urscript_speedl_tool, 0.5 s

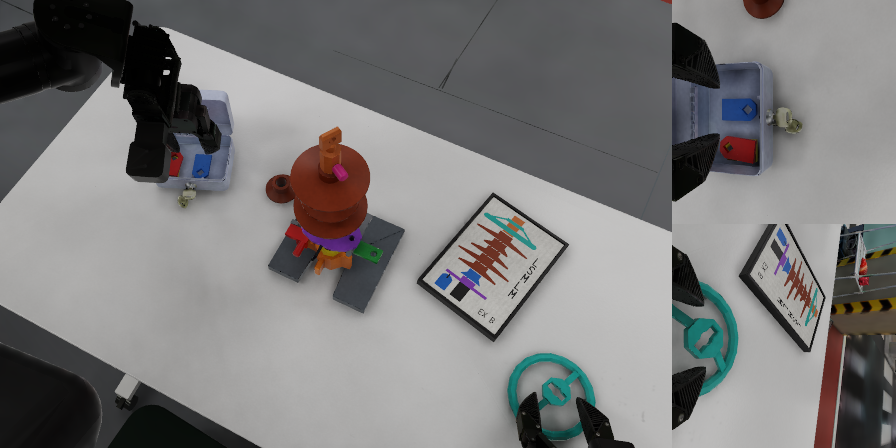R 308 919 195, 11 50 86, 99 0 -13, 57. L -233 874 586, 1 98 18, -100 0 7, 44. Camera 954, 0 89 46, 100 0 0

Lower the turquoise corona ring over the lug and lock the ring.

speedl(in_tool([0.000, 0.001, 0.012, 0.00, -0.01, 0.01]), a=5) # right
rq_move(189) # right
speedl(in_tool([0.000, 0.000, 0.000, 0.00, 0.00, 0.00]), a=5) # left
rq_move(136) # left
